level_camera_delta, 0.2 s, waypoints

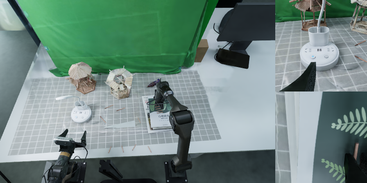R 161 969 516, 0 100 1, 21 1 -98, 12. L -332 885 281, 8 28 96, 100 1 -9, 100. Camera 1025, 2 84 54, 100 -2 0

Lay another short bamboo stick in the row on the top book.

R500497501500500500505 L500500500
